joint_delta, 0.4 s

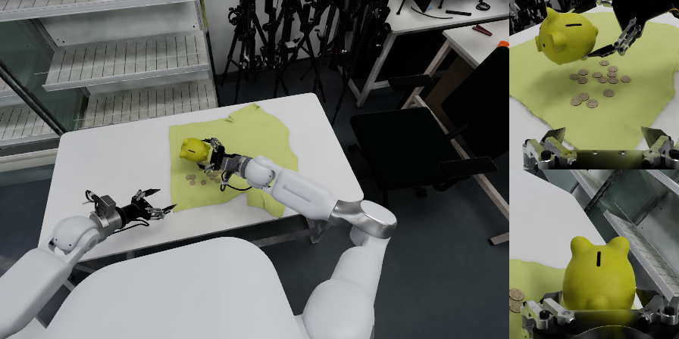R joints -13 47 -32 92 18 -14 -11, 657 -15 99, 69 63 -36, 69 -42 60, 87. L joints 17 -21 30 -109 -60 24 19, 506 126 77, 47 -67 -57, -81 -58 0, 88. Camera 58 -85 913, 50 -12 -86, -25 -97 -1

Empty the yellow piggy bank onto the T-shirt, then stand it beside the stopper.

R511495515491523501480460
